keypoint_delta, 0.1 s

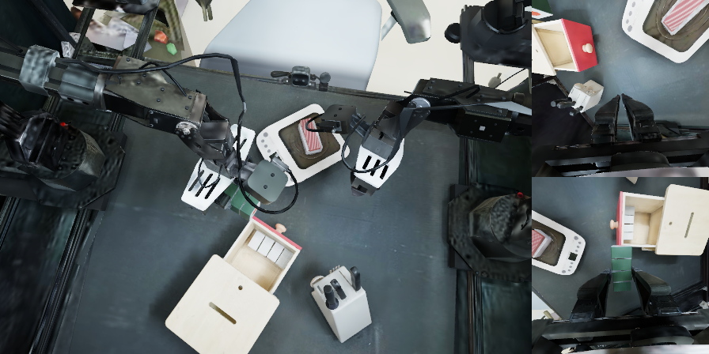R -58 576 146, 16 96 -22, -50 -11 -86, 37. L 173 597 159, -19 93 -31, 50 37 79, 0. Camera 745, 0 96 30, 100 0 0

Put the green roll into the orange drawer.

R520499467493498483502498504 L500500500500500500500500500
